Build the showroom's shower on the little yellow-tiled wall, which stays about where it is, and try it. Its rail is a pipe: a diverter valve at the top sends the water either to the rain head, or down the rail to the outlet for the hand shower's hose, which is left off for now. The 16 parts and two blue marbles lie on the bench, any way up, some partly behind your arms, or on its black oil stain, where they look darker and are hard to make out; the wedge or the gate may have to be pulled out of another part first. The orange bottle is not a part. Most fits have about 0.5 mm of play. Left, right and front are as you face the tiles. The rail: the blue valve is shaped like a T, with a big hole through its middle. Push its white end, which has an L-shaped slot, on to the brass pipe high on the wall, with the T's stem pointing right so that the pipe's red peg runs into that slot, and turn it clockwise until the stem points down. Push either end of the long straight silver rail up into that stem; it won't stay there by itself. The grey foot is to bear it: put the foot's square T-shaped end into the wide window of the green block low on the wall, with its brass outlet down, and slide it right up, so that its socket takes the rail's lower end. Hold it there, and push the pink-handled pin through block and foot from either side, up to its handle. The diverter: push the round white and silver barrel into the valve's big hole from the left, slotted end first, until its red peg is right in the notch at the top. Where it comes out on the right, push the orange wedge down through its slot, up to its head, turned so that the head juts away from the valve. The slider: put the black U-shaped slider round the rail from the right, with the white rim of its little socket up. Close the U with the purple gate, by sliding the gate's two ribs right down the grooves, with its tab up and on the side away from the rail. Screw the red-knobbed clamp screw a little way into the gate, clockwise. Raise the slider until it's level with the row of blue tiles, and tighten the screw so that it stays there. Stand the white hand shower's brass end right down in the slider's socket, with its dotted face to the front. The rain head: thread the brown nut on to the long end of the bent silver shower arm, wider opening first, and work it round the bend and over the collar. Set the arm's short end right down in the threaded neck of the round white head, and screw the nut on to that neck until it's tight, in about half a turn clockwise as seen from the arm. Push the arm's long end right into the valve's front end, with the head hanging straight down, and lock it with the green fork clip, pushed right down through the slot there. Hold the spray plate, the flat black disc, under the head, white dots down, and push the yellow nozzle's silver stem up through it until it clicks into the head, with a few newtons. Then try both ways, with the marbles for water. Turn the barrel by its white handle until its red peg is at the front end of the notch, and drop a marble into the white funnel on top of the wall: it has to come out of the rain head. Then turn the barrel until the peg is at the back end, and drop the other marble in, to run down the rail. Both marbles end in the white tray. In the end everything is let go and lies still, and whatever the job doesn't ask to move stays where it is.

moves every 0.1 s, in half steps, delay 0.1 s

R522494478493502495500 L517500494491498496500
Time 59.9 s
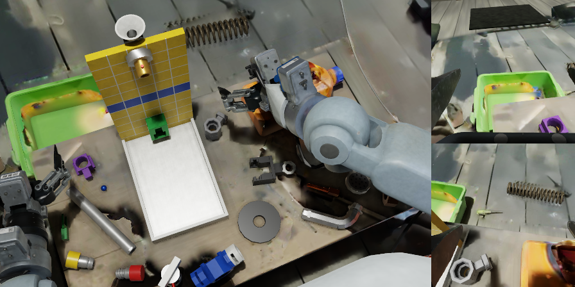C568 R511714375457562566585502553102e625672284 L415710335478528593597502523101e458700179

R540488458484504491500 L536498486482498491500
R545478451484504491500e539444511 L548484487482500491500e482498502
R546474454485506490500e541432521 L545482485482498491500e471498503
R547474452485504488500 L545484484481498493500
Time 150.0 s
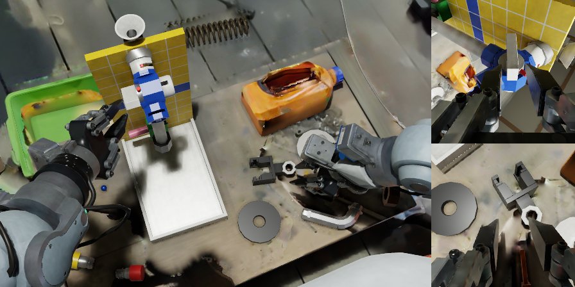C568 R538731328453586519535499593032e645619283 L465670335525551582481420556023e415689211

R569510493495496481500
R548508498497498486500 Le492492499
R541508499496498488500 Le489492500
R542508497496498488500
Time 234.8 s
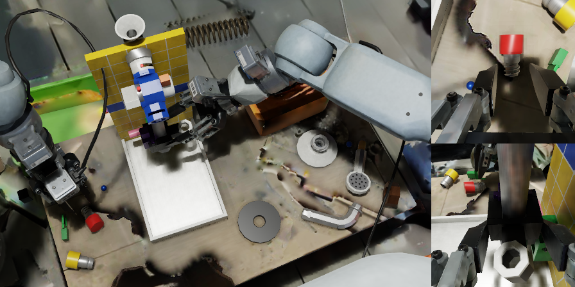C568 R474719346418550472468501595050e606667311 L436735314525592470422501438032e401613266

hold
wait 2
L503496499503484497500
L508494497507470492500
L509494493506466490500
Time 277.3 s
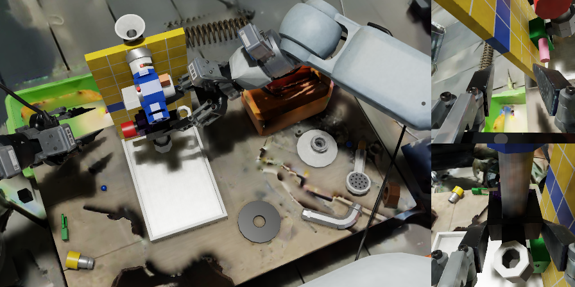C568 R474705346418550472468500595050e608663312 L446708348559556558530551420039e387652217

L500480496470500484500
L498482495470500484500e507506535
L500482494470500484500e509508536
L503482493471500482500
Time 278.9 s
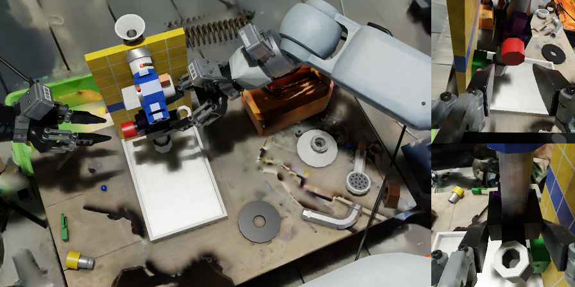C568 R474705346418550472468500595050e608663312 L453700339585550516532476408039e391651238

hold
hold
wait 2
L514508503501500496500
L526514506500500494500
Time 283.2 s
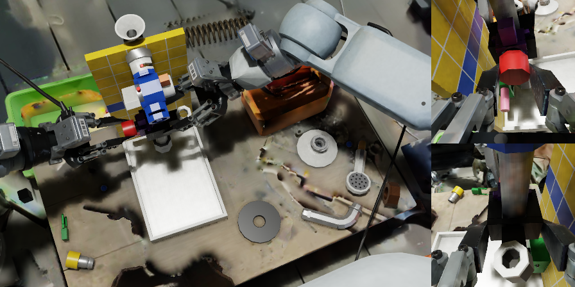C568 R474705346418550472468500595050e608663312 L462704342577549542530530409028e387649224

L500502500534500511490
L500502500534500511490
L500502500534500511490
L500502500534498511490
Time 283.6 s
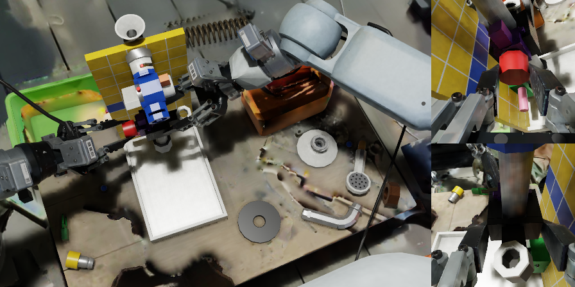C568 R474705346418550472468500595050e608663312 L462704342573542553526555421028e386650217

L500502500534498511490e504518467
L500502500534500511490e507520471
L500500500532500511490
L500500500532498511490
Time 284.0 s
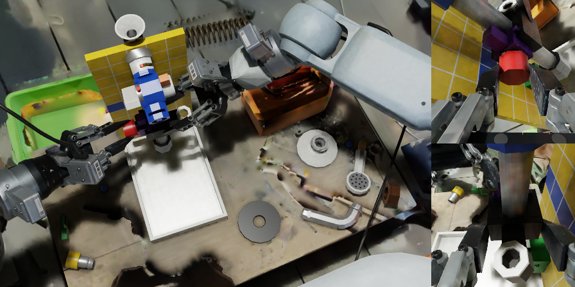C568 R474705346418550472468500595050e608663312 L462704342570533563519576438028e387652211

L500502500535498510490
L500502500535500510490
L500500500534500511490
L499500502534500511490
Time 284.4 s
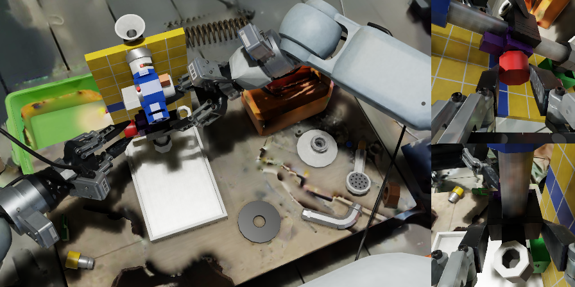C568 R474705346418550472468500595050e608663312 L462704342567522571512591461028e388655208

L499502502535500510490
L499502502535500510490
L499502502534498511490
L499502502534498511490
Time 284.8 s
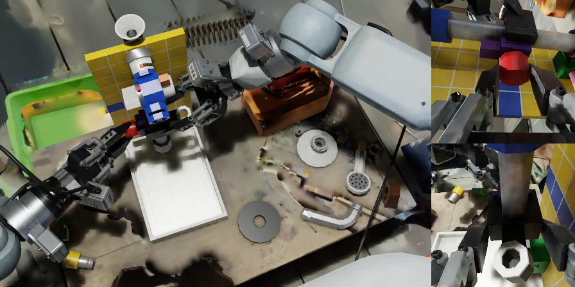C568 R474705346418550472468500595050e608663312 L463703342566508574503599486029e390659207

L500502504527500508490
L500502504519500506490
L499500504510498502490
L499500504
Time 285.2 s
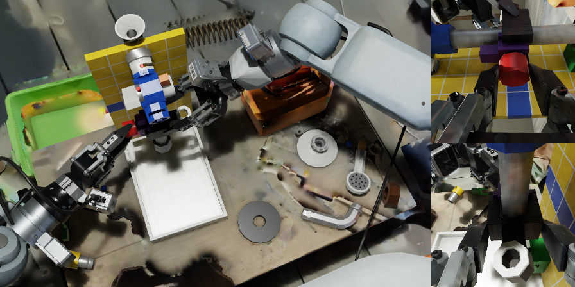C568 R474705346418550472468500595050e608663312 L463703341566499575498600504030e392663208

L500500504
L500500504
L500500504
L500500504
L500500504
L499500504
L499500504
L500500504
L500500504
L499500504
L499500504
R500500500500500500514 L500500504502500501514
R500500500500500500505 L500500504502500501512
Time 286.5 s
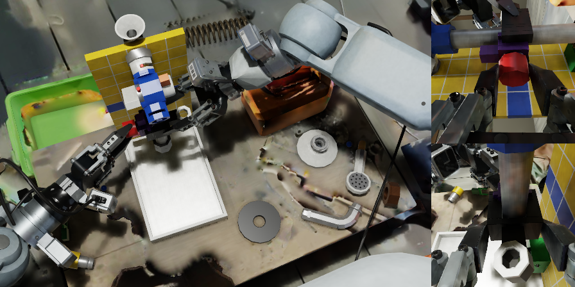C568 R474705346418550472468500595050e608663312 L463703342566498575498600505030e392663208

L499500504500500500510
L497500503
L497500503
hold
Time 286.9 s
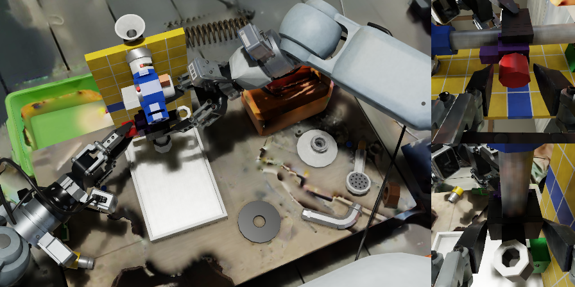C568 R474705346418550472468500595055e609662312 L463703342566498575498600505040e392663208

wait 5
R521490506 L491500490
R542478513 L481500477
R557476518507496494500 L476502473
R561480515512492492500 L482502474
R565490511518490488500 L490500481
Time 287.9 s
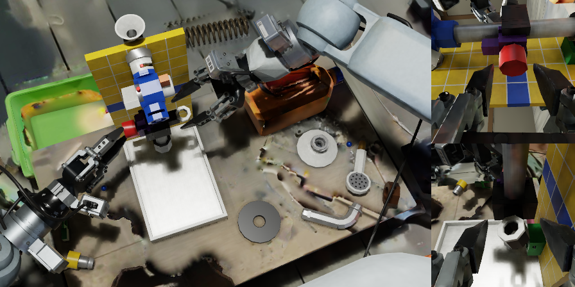C568 R484703348420553472467499594055e613659311 L459703339566498575498600505040e391661206

R569502506521488480500 L493502484
R564510495522484477500 L497502490
R558514489524482477500 L500502494
R556518484524482477500 L500500496
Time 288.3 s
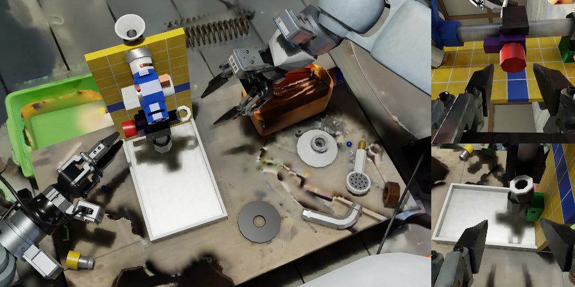C568 R498704350431568474458491590055e619652311 L458703337566498575498600505040e390660204

R553520480522482477500 L500502496
R551522479522482477500 L500502496
R551522479522482477500e521462496
R552522478522482477500e521462496
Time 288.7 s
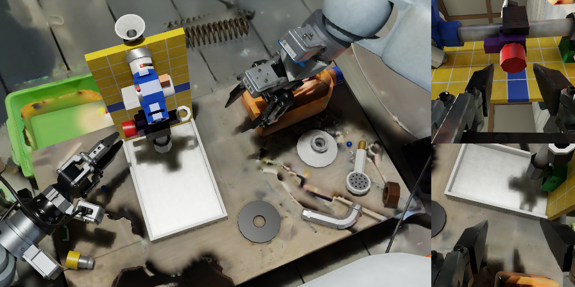C568 R509709347447582480445485582055e623646310 L458703337566498575498600505040e390660204

R551524479522482477500
R551524479522480477500
R550524481522480477500
R552524482522480477500
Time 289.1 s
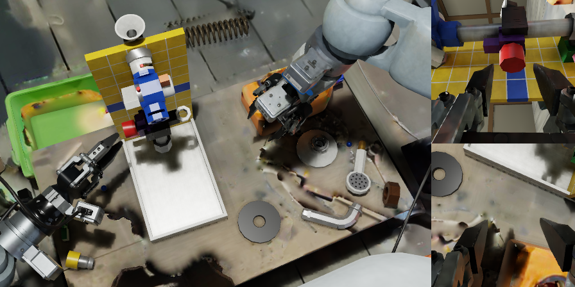C568 R521714345464593489433483572055e626640308 L457704337566498575498600505040e390660204

R552524484520480478500
R553524487520480478500e510474497
R552526488520478476500e509474499
R552526493519478475500
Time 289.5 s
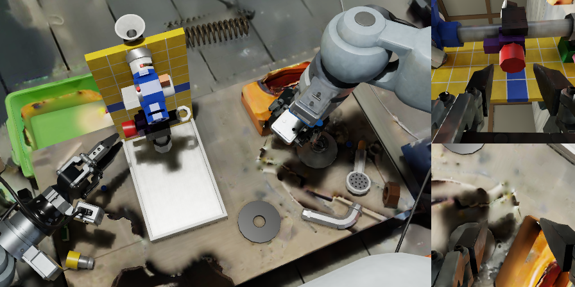C568 R532720344482598501421485560055e629637307 L457704337566498575498600505040e390660204

R552528495518478477500
R549528500517480479500
R542524497514482482500
R534520496510486485500
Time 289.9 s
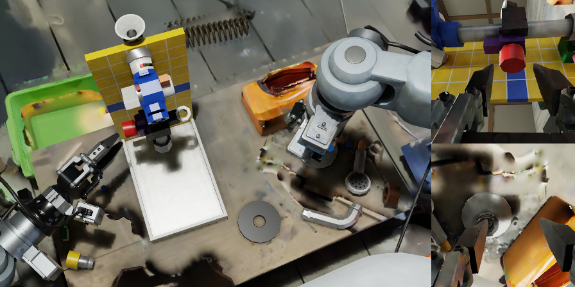C568 R543725345497599513412491546055e630635306 L458704337566498575498600505040e390660204

R529518497509490488500
R522514498506490490500e501484503
R519512497506492491500e500484504
R514506503507492494500
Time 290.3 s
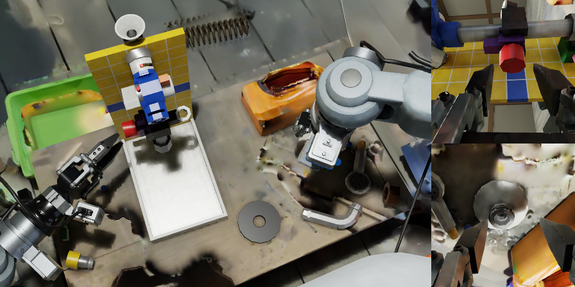C568 R548728346504598520408496539055e630634306 L458704337566498575498600505040e390660204

R513508499504494495500
R509506499501496496500
R507506499502496494500
R511506500505494493500
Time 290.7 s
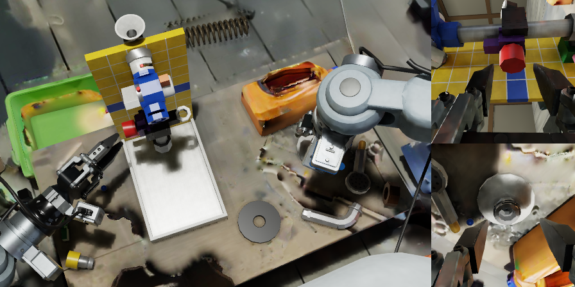C568 R551729347507597523407498536055e630633306 L458704337566498575498600505040e390660204

R508508497503494497500e499488504
R505506493e499488504
R503500497
hold
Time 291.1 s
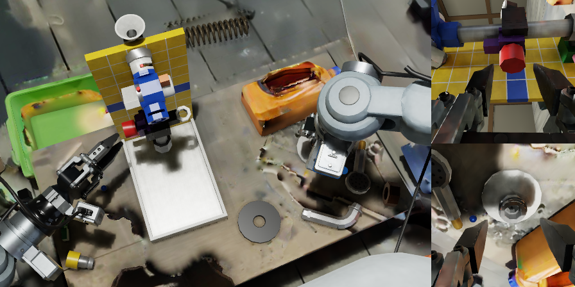C568 R552730347508596525406499534055e630631307 L458704337566498575498600505040e390660204

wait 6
R500514504
R501530507499500497500
R505538509
R505536509
